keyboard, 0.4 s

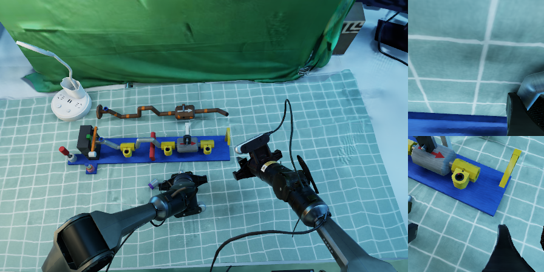R 135 772 301, -30 77 57, 89 0 46, 35. L -56 886 273, -9 87 48, -98 -1 -18, 14. Camera 902, 1 90 43, 100 -2 0

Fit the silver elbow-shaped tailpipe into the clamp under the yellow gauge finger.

L> d1 r23 x12
